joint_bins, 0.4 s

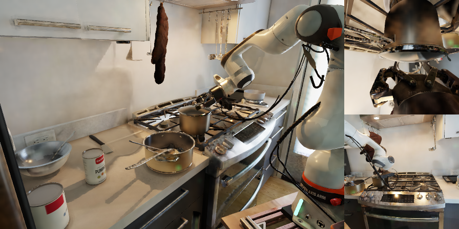R joints -4 1 9 -129 76 121 -123, 549 228 176, 17 85 -49, -98 20 1, 88. Camera -367 687 481, 89 -33 -33, -34 -94 1

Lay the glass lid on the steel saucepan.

121 107 112 128 108 103 144 255
